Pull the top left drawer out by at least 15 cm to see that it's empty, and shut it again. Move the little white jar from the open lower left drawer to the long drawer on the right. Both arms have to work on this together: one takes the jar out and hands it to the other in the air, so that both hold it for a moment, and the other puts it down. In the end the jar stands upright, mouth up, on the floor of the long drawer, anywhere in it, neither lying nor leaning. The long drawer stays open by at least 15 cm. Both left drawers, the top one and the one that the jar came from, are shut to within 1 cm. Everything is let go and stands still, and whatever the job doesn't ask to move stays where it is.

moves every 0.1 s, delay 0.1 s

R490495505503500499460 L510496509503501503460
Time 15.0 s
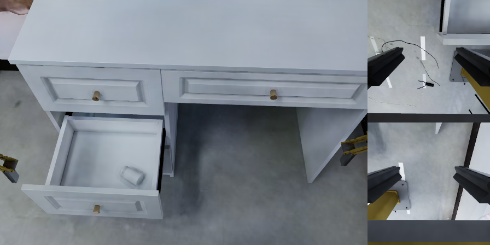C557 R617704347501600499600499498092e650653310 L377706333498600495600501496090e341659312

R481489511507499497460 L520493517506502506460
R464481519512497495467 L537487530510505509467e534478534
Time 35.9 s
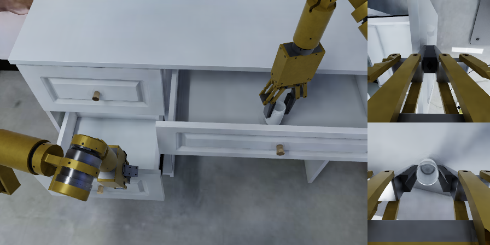C557 R558679372500600501597500523037e605605328 L458724343501597524497524403000e393649330

Re497504501 L498502561518500500500e494507497
Re497504501 L497503562518499500500e494509496
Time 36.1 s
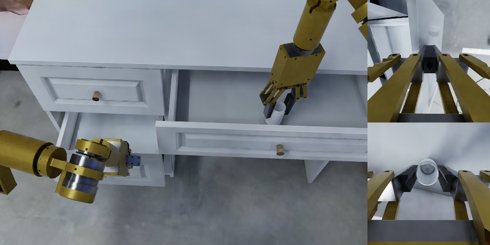C557 R558680372500600501597500523037e605605328 L459725355501593536497536407000e392649330

L497505558517499501500
L497503556516500501500
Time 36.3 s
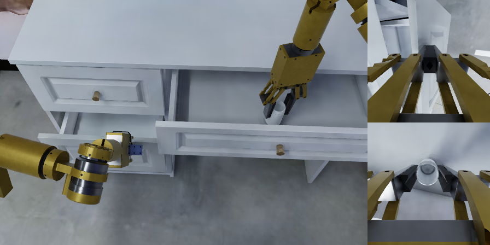C557 R558680372500600501597500523037e605606328 L459725372502586552498552414000e391651329

L497503546511500500500
L496502537508499500500
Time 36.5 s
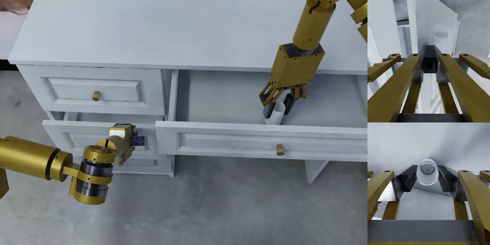C557 R558680372500600501597500523037e605606328 L460725383503580560498560420000e390652329

L497501524504499501500
L498501515
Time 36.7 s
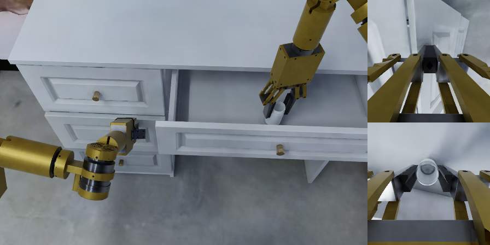C557 R558680372500600501597500523037e605606328 L460726390502577564498564423000e390652329

L500500507
L500499502
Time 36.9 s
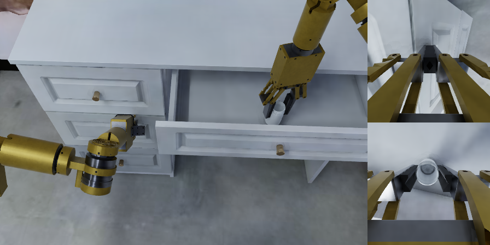C557 R558680372500600501597500523037e605606328 L459726392502577564498564423000e390651329

hold
hold
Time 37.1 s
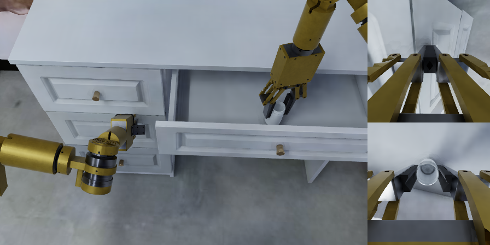C557 R558680372500600501597500523037e605606328 L459726392502577564498564423000e390651329

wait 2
R500501500
R500502500
R500503500
R500503500
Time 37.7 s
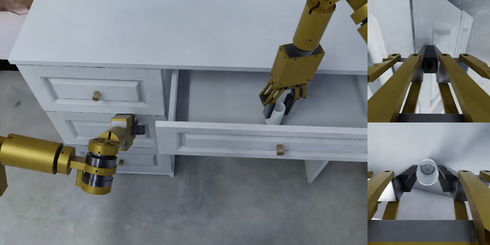C557 R558680372500600501597500523037e605606328 L459726392502577564498564423000e390651329

R500502500
R500502500
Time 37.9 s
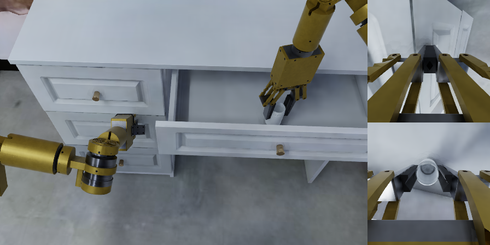C557 R559681371500600501597500523037e605607328 L459726392502577564498564423000e390651329

R500503500
R500503500
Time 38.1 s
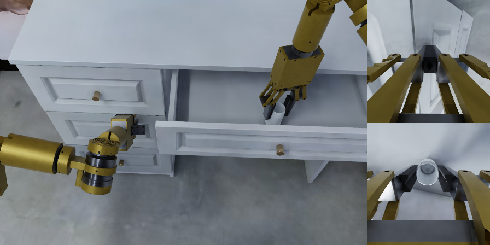C557 R559681371500600501597500523037e605607328 L459726392502577564498564423000e390651329

R500502500
R500502500
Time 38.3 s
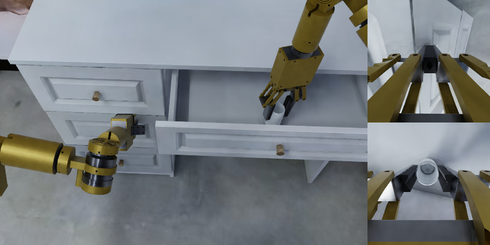C557 R558682371500600501597500523037e605607328 L459726392502577564498564423000e390651329

R500502500
R500502500
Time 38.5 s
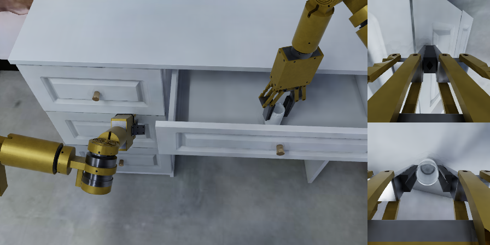C557 R558682371500600501597500523037e606608328 L459726392502577564498564423000e390651329

R500502500
R500503500
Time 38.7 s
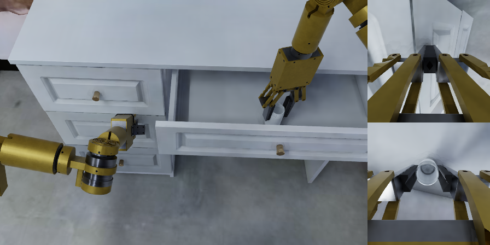C557 R558682371500600501597500523037e606608328 L459726392502577564498564423000e390651329

R500502500
R500502500
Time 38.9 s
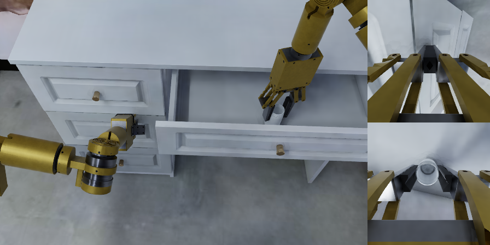C557 R558683371500600501597500523037e606608328 L459726392502577564498564423000e390651329

R500500500
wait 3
R500501500500500500531
R500500500500500500531
